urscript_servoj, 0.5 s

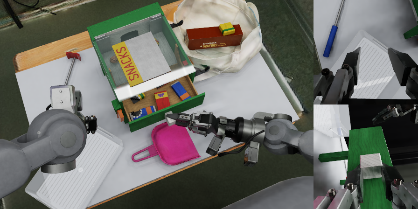R joints -71 28 -6 102 -59 19 36, 383 -101 137, 54 84 0, 0 0 100, 26. L joints -47 -45 89 -124 -140 19 -58, 446 122 173, 43 -7 -90, -28 -96 -5, 40. Camera 107 48 979, 36 -14 -92, -37 -93 0
servoj([-1.2317, 0.4974, -0.0997, 1.7722, -1.0211, 0.3398, 0.6347]) # right
rq_move(180) # right
servoj([-0.8152, -0.7784, 1.5552, -2.1557, -2.4485, 0.3352, -1.0207]) # left
rq_move(140) # left

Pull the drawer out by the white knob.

servoj([-1.3541, 0.4269, -0.0973, 1.8413, -1.0418, 0.2536, 0.7067]) # right
rq_move(255) # right
servoj([-0.8019, -0.6840, 1.6064, -1.9888, -2.2822, 0.5759, -0.7609]) # left
rq_move(133) # left
